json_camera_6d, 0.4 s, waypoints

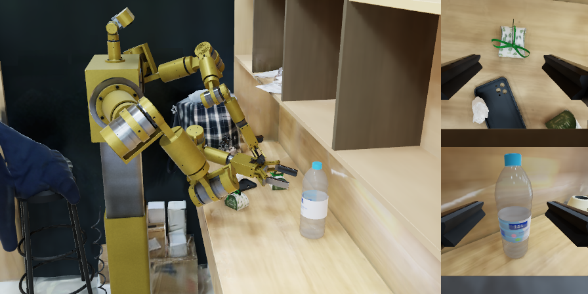R 249 111 1653, 91 27 -33, -41 34 -85, 90. L 184 89 2022, 45 81 38, 22 31 -92, 89. Camera 868, 0 -94 -34
{"right": {"position": [0.249, 0.111, 1.653], "rotation": [0.119, -0.901, -0.416, -0.407, 0.338, -0.848], "gripper": 0.090}, "left": {"position": [0.184, 0.089, 2.022], "rotation": [0.866, -0.498, 0.043, 0.223, 0.308, -0.925], "gripper": 0.089}}

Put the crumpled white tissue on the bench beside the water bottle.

{"right": {"position": [0.230, 0.124, 1.796], "rotation": [0.407, -0.880, -0.244, -0.082, 0.231, -0.970], "gripper": 0.091}, "left": {"position": [0.201, 0.085, 2.030], "rotation": [0.861, -0.508, -0.004, 0.187, 0.326, -0.927], "gripper": 0.091}}
